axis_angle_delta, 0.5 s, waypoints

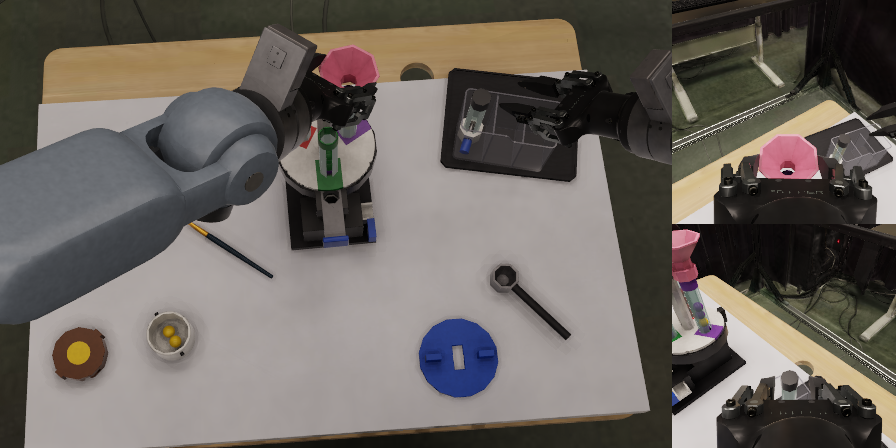R 652 -210 175, 53 55 -65, 72 -70 0, 36. L 645 -1 274, 58 -41 -70, -58 -81 -1, 64. Camera 175 44 1147, 32 -2 -95, -7 -100 0

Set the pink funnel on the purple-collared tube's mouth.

right position: 0.0 0.0 0.0; gripper: 3.7
left position: -0.2 0.0 -1.4; rotation: 0.03 0.98 0.21 0.2; gripper: 2.3
